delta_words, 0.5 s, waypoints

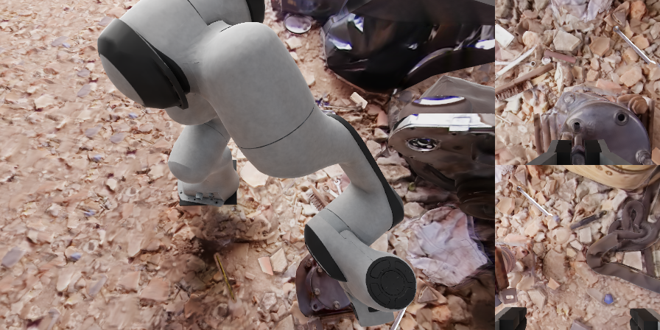R 251 578 -284, 2 100 -1, 4 -1 -100, 78. L 240 668 19, 14 99 8, 20 5 -98, 10. Camera 927, 0 91 41, 100 0 0

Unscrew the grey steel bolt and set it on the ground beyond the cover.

L right 116 down 12 near 63 tipnear 3 tipleft 5 close 10
